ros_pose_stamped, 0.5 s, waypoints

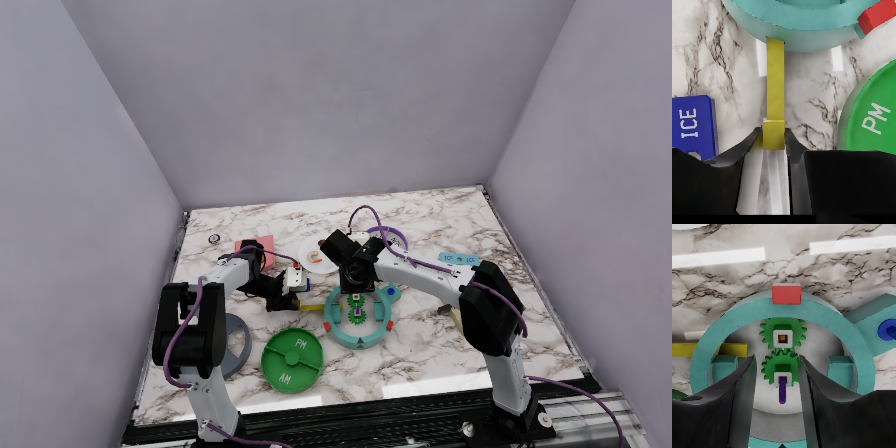R 345 -6 86, 46 -2 -89, -4 -100 0, 34. L 334 162 48, -4 -77 -64, -100 5 0, 16. Camera -100 73 882, 65 -4 -76, -9 -100 -2
right_pose: {position: {x: 0.3451, y: -0.0059, z: 0.0863}, orientation: {x: 0.971, y: -0.017, z: 0.239, w: 0.006}}
right_gripper: {position: 0.0339}
left_pose: {position: {x: 0.3335, y: 0.1618, z: 0.0479}, orientation: {x: 0.622, y: -0.656, z: 0.294, w: 0.310}}
left_gripper: {position: 0.0155}

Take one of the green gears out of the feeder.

right_pose: {position: {x: 0.3450, y: -0.0067, z: 0.0393}, orientation: {x: 0.971, y: -0.018, z: 0.240, w: 0.005}}
right_gripper: {position: 0.0345}
left_gripper: {position: 0.0015}
